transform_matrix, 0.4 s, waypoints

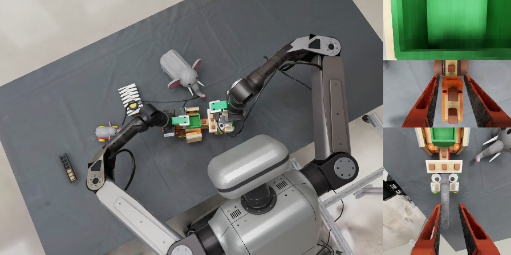R 326 -132 230, 5 1 -100, 91 -42 4, 31. L 411 71 79, -14 -32 -94, -90 43 -1, 44. Camera 151 139 1281, 18 -10 -98, -49 -87 0
right matrix: 0.419 0.907 0.046 0.326 0.907 -0.420 0.012 -0.132 0.031 0.037 -0.999 0.230; gripper: 0.031
left matrix: -0.409 -0.901 -0.143 0.411 -0.844 0.433 -0.316 0.071 0.347 -0.008 -0.938 0.079; gripper: 0.044

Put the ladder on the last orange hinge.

right matrix: 0.421 0.906 0.045 0.326 0.907 -0.421 0.013 -0.132 0.030 0.036 -0.999 0.230; gripper: 0.030
left matrix: -0.375 -0.920 -0.114 0.420 -0.866 0.391 -0.313 0.093 0.332 -0.018 -0.943 0.121; gripper: 0.046
